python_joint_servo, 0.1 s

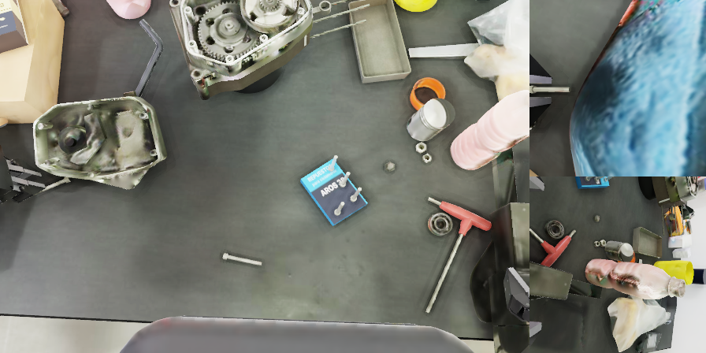R joints 56 -8 -41 -159 -22 50 33, 256 -322 143, 78 24 -58, 28 -96 -3, 107. L joints 119 94 96 -122 -142 -46 36, 340 371 43, 13 -24 -96, 89 45 0, 14. Camera 148 14 778, 29 2 -96, 5 -100 0
right.servo_j([0.970, -0.138, -0.711, -2.783, -0.389, 0.873, 0.574])
right.gripper.move(0.107)
left.servo_j([2.075, 1.635, 1.671, -2.129, -2.485, -0.807, 0.630])
left.gripper.move(0.014)

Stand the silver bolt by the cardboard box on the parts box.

left.servo_j([2.083, 1.645, 1.665, -2.120, -2.487, -0.801, 0.620])
